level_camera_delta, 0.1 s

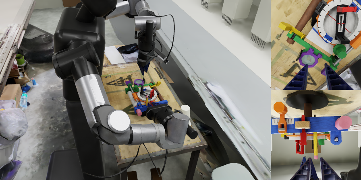R 71 757 858, -28 37 88, -95 0 -31, 18. L 49 699 1050, 1 100 1, -54 1 -84, 30. Camera 905, 0 62 79, 100 0 0

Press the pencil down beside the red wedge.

done
